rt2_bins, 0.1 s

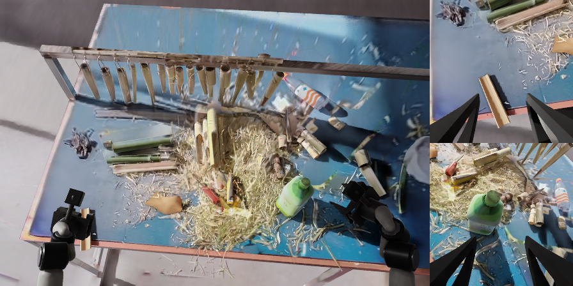R 414 -340 254, 61 52 -59, 76 -60 26, 61. L 378 431 168, 62 -6 -78, -23 -97 -11, 59. Camera 42 20 1220, 49 0 -87, 1 -100 0

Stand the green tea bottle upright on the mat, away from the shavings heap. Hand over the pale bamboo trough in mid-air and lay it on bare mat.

0 130 132 125 137 133 128 79 128 133 118 126 135 140 86
